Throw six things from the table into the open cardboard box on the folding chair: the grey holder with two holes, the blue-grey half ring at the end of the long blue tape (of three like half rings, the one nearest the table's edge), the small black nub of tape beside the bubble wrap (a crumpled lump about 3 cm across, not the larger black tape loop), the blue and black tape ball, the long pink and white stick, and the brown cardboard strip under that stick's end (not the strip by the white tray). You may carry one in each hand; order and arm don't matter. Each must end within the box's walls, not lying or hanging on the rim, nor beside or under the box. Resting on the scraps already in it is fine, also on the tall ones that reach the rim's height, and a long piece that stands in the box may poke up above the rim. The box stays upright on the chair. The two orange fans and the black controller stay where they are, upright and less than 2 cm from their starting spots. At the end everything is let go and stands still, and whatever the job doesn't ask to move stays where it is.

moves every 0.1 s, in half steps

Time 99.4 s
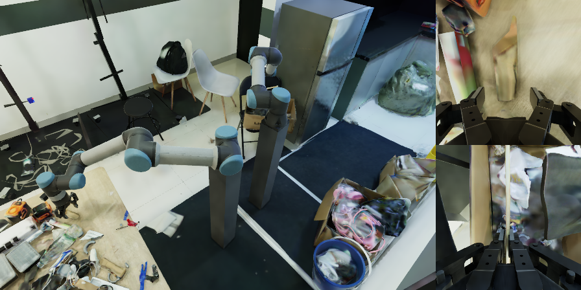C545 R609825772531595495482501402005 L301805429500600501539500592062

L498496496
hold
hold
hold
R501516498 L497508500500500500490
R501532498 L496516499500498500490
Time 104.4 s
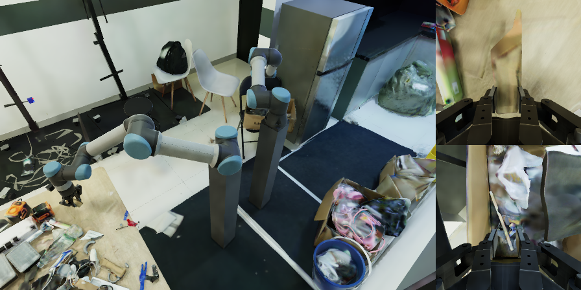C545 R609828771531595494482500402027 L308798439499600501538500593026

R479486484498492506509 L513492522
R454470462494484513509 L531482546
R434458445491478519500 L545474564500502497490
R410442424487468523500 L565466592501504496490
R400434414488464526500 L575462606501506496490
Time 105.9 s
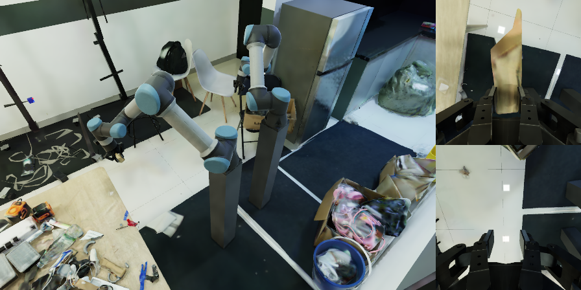C545 R544796714476596484563503422036 L356779507518598506563484576026

R384460398506460535500 L588484618508522488490
R384460398508460536500 L588486618508522488490
R383458397511462536500 L588490620506520490490
R383458397512462537500 L590494619508520491490
R384458398514464536500 L590498619508518491490
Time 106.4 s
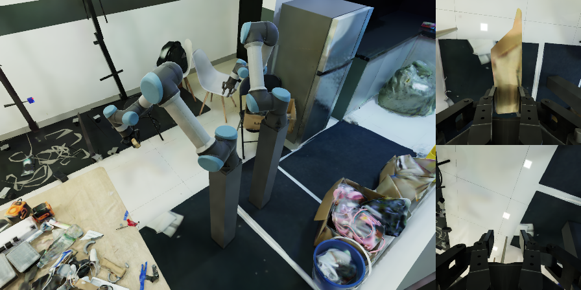C545 R517787691455587480579529446036 L376776535527596509573474563026

R384460398515464537500 L588500618509518489490
R384460398518464537500 L587504619508516491490
R386460397519464538500 L588504618508516491490
R386458397521466537500 L590506619508516491490
R386458397521468537500 L588504618509516492490
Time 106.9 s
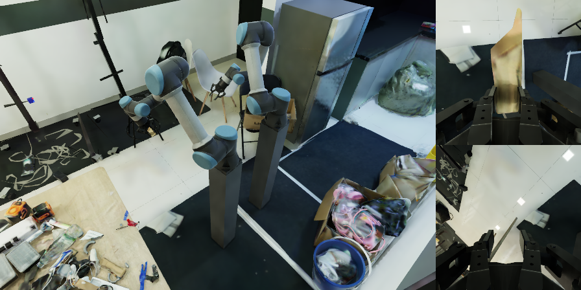C545 R491777668437574477577558475036 L396776563535593512578464551026

R384458395522470538500 L588506620509516492490
R384460395524472540500 L588508618509516492490
R384464395525474538500 L588510618508516491490
R384466395525474538500 L588510618508516491490
R380482400522478533500 L588512618508516491490
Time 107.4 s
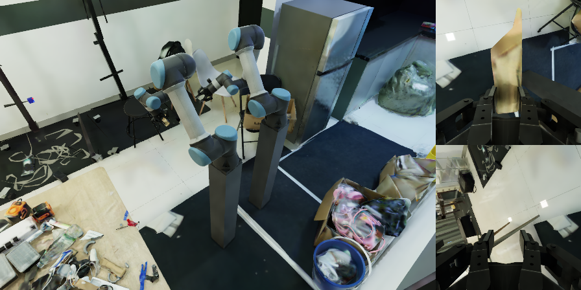C545 R466769647423559476560580502036 L414777588541590514581457539026

R375496406520482528500 L588512615511516491490
R385522428513490519500 L577512600509514492490
R396538446506494511500 L568512589508512494490
R429540469 L545512561504508495490
R450530478 L532512542503506497490
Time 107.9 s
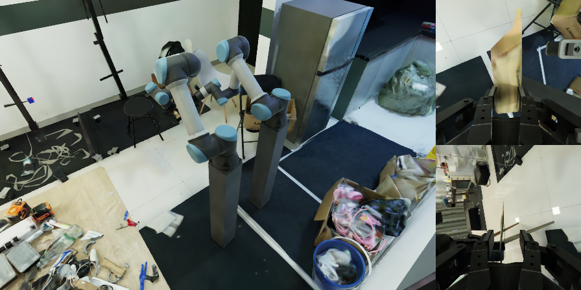C545 R441772631417550474547587515036 L431777612547587516583450526026

R481516491 L515510516
R493510496 L509510505
R500506500 L500510497
R500506500 L500510497
R500506500 L500506497
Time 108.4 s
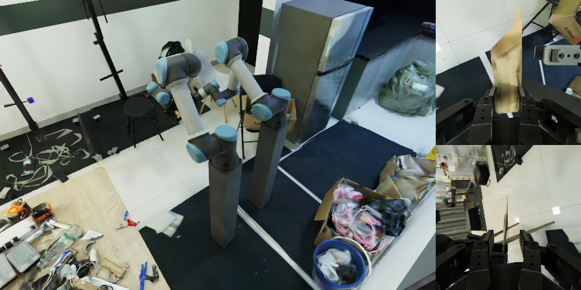C545 R439773630417550474547587515036 L433778613548586516583450525026

L500504497
hold
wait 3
R491504498
R481508494
R464518490
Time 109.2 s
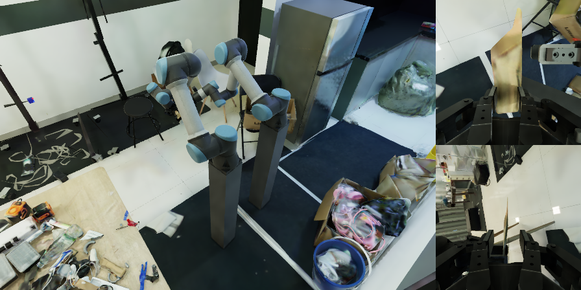C545 R437775630417550474548587514036 L433778613548586515583450525026

R452524485
R455526484
R465520488
R475516492
R478512491
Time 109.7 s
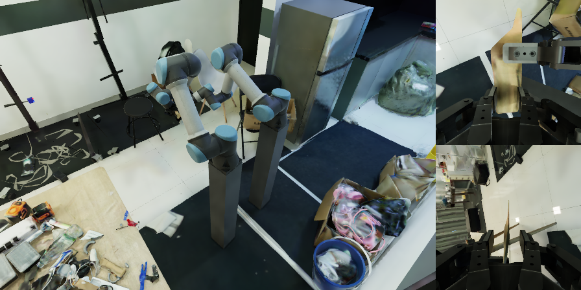C545 R428780627417550474548587514036 L433778613548586515583450525026

R488508495
R494502498
R500500500502500501464
R500500500502500501464
R500500500502500501466
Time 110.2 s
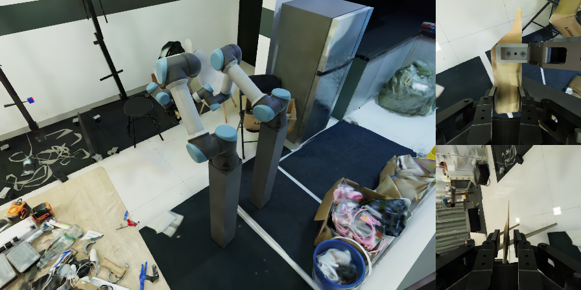C545 R427780627417549474547587515014 L433778613548586515583450525026

R498500499500500500480
R500500500500500500492
R500500500500500500492
R500500500500500500492
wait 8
L502500501500500500520
L502500501500500500520
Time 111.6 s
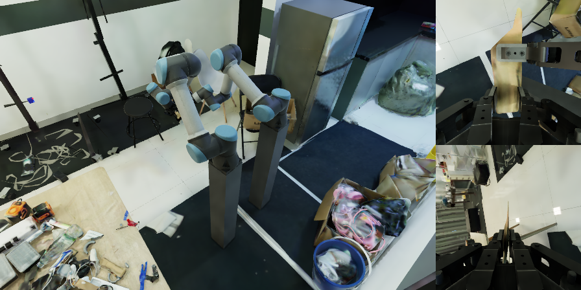C545 R427780627417549474547587515008 L432778613548586515583450526030

L500500500500500500520
L500498500500500500513
L491486498
L483472495
L455442479
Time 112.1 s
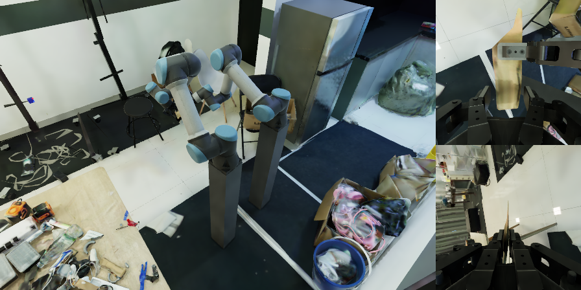C545 R427780627417549474547587515008 L432777612548586515582450526046

L431422466
R514494505 L410420448
R528488511498500499493 L404432440
R561478530497504495493 L423452448
R586470544494506492493 L445464465
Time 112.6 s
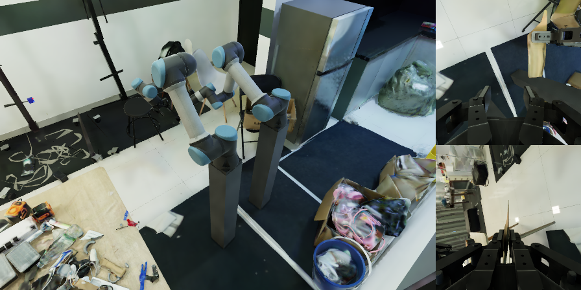C545 R432779629418550474548586514008 L415764601549586515582449526046

R615480569486512485493 L474480485
R624492583480514480493 L484484494
R628510597476520473493 L493488502
R625518600477524472493 L493488502
R623528603477526469493 L494490500
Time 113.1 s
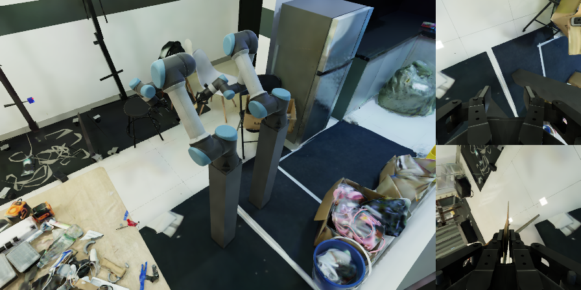C545 R463780650425562476565575490008 L412762599548586515582449526046

R623530603477528469493 L494490500
R621530604477528469493 L496492502
R624528604478530470493 L499496502
R624528604480530472493
R624528604480532472493
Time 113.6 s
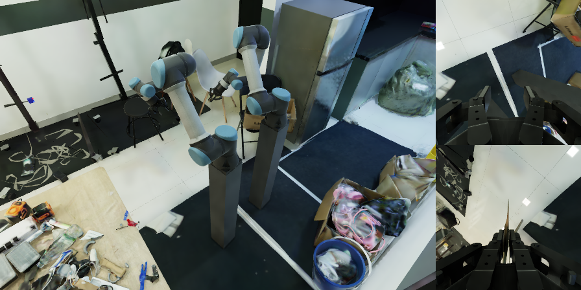C545 R491787673437575480575553461008 L411761599548586515583450526046

R621530604481534473493
R621530604483534471493
R623530606483536471493
R623532606483536471493
R624532604484538473493
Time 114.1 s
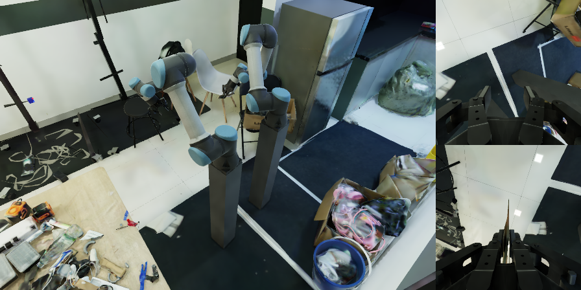C545 R519795697450585485570529435008 L411761599548586515583450526046

R623534603487538472493
R623534603488538474493
R623534603488538474493
R624534601488540474493
R624534601490540475493
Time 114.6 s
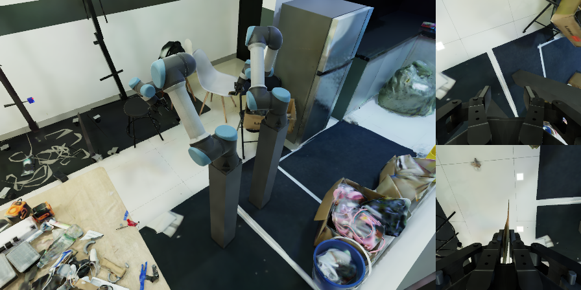C545 R547802721465593490550509414008 L411761599548586515583450526046

R624538601493540475493
R625540600494540476493
R625544597494540476493
R625546597496540478493
R624548596497540479493
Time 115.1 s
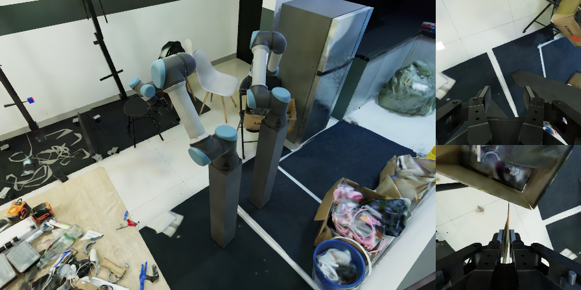C545 R576811744481598495521499402008 L411761599548586515583450526046

R622550594500540479493
R622552594500540479493
R622552594500538479493
R613546583502536483493
R601542573502532486493
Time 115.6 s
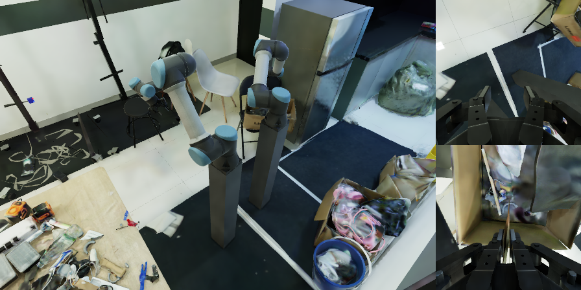C545 R603822766496600500490499400008 L411761599548586515583450526046

R570530551501522490493
R549522535501514493493
R521512513500506497493
R510506504
hold
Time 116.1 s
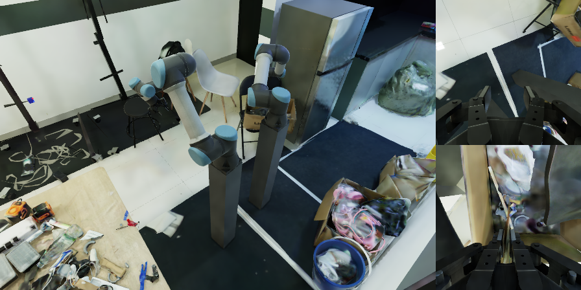C545 R611825772500600501482501402008 L411761599548586515583450526046

hold
hold
R501518498
R503532497
R500568497
R501592498
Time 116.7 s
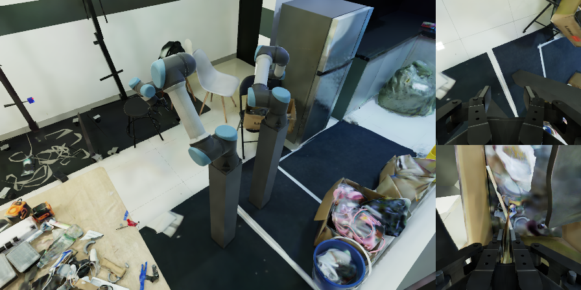C545 R611831771500600500481500402008 L411761599548586515583450526046

R498628499
R498642499
R498646499
R500636500
R500608500
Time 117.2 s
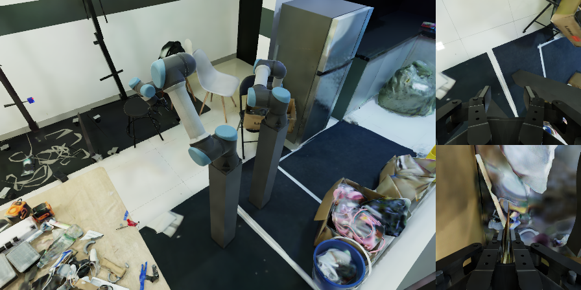C545 R611864771500600500481500402008 L411761599548586515583450526046

R498584499
R498556499
R498546499
R498524499
R500512497
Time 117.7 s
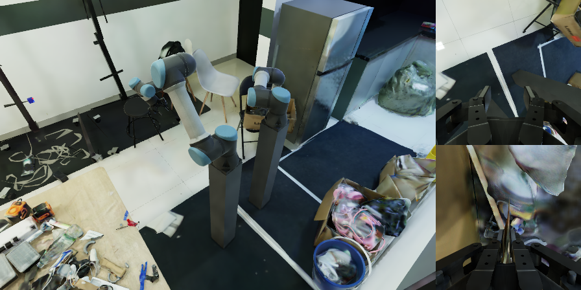C545 R611875771500600500481500402008 L411761599548586515583450526046

hold
hold
hold
R498500499500498500522
R500500500500498500522
R500498500500498500522
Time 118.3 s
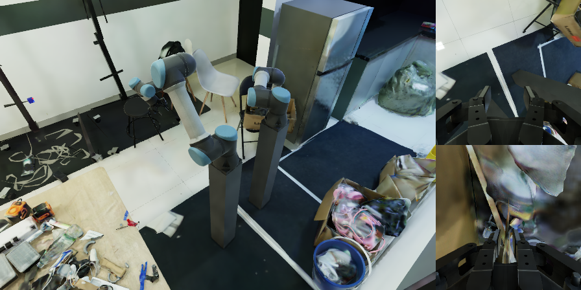C545 R611875771500600500482500402018 L411761599548586515583450526046

R499498502501500498512
R500482500
R500464503
R500422503
R499392504
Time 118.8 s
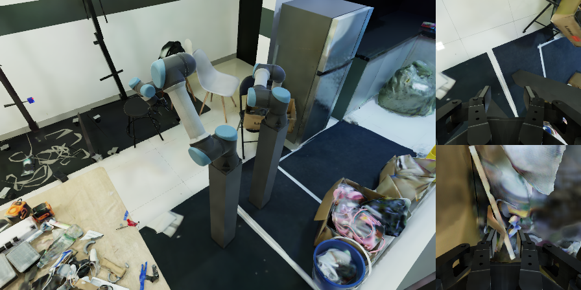C545 R611867770500600500482500402029 L411761599548586515583450526046

R500354506
R500338506
R500328506
R500328503
R500344503
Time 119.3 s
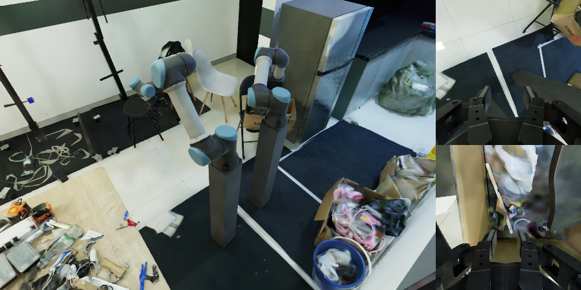C545 R611835771500600501482501402029 L411761599548586515583450526046

R500358503
R500400503
R499428502
R500468500
R500484500
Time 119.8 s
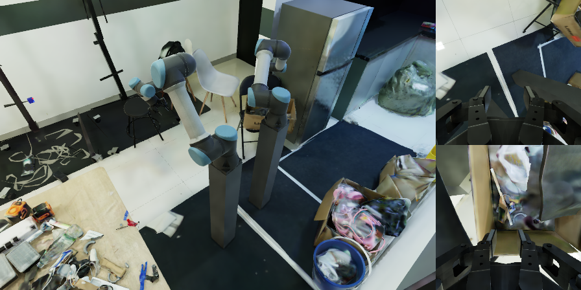C545 R611814771500600501482501402029 L411761599548586515583450526046

hold
hold
hold
hold
hold
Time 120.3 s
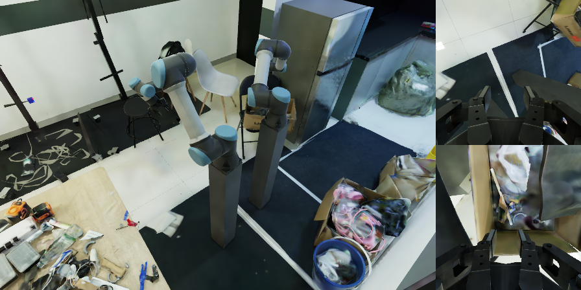C545 R611813771500600501482501402029 L411761599548586515583450526046

hold
hold
hold
hold
hold
